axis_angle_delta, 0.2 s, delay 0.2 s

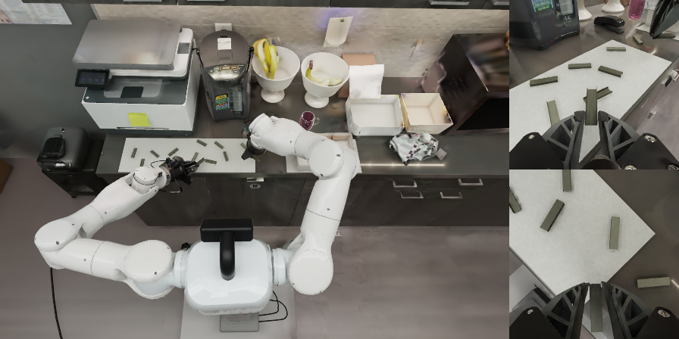R 518 -70 62, 22 18 -96, 71 -70 3, 12. L 472 171 52, 58 -61 -54, -72 -69 0, 14. Camera -158 -44 1167, 48 -3 -88, -3 -100 2

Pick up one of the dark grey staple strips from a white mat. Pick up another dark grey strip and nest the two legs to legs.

right position: 0.1 -2.7 1.0; rotation: 0.15 -0.33 -0.93 7.2; gripper: 0.8
left position: 0.0 -5.7 1.6; rotation: -0.42 -0.49 0.77 1.5; gripper: 0.9
